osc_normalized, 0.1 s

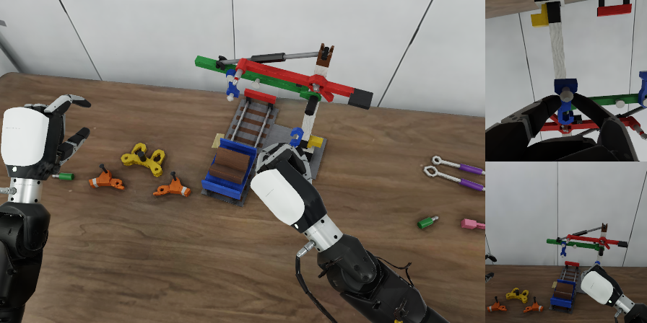R 515 -90 175, 97 -24 -7, 25 97 8, 10, tips -7 140 175, -4 171 170, -12 129 110, -34 125 105, -51 127 109. L 531 296 174, 68 -45 -58, 61 -9 78, 39, tips 55 126 171, 50 186 164, 41 132 105, 62 128 97, 78 128 96. Camera 170 -50 759, 46 6 -88, 12 -99 -1

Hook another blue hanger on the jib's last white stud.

[0.059, 0.056, 0.040, -0.043, -0.088, 0.008, 1.00, 0.000, 0.000, 0.000, 0.000, 0.000, 0.000, 0.000, 0.000, 0.000, 0.000, 0.000, 0.000, 0.000, 0.000, 0.000, 0.000, 0.000, 0.000, 0.000, 0.000, 0.000, 0.12, 0.000, 0.000, 0.000, 0.000, 0.000, 0.000, 0.000, 0.000, 0.000, 0.000, 0.000, 0.000, 0.000, 0.000, 0.000]
